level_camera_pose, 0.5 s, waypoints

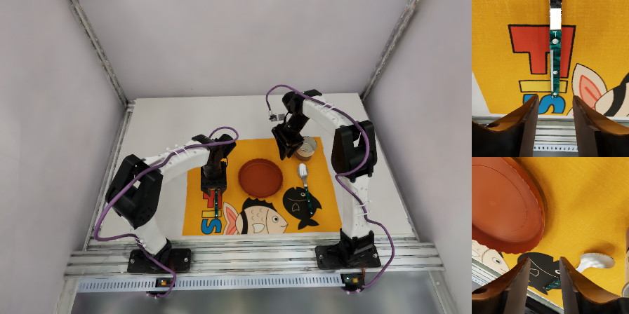R 176 828 554, -31 95 -10, 83 32 46, 31. L -86 841 406, -1 100 10, 100 1 4, 35. Camera 916, -1 83 55, 100 1 0
R544707388469595490583532546031 L479710351499600510600501504035

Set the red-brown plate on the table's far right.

R543707385471594483584534543030 L479710351499600510600501504036
